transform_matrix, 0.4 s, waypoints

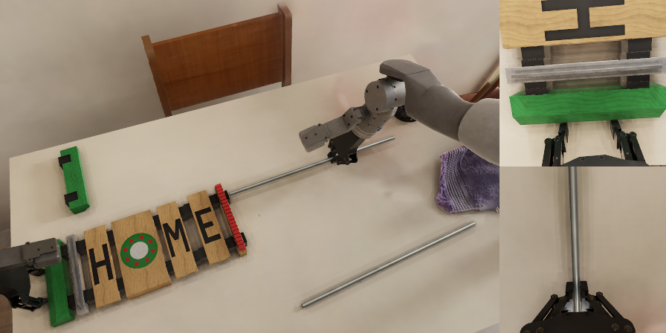R 532 -337 34, 16 19 -97, 98 4 17, 8. L 456 353 18, 4 -25 -97, -100 -3 -3, 55. Camera 121 20 811, 50 -18 -85, -33 -94 0
right matrix: -0.069 0.985 0.160 0.532 0.981 0.038 0.188 -0.337 0.179 0.170 -0.969 0.034; gripper: 0.008
left matrix: 0.021 -0.999 0.041 0.456 -0.967 -0.030 -0.252 0.353 0.253 -0.034 -0.967 0.018; gripper: 0.055

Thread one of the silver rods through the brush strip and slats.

right matrix: -0.065 0.985 0.162 0.534 0.982 0.034 0.188 -0.333 0.180 0.171 -0.969 0.026; gripper: 0.000
left matrix: 0.020 -0.999 0.041 0.456 -0.967 -0.030 -0.253 0.353 0.254 -0.034 -0.967 0.018; gripper: 0.056
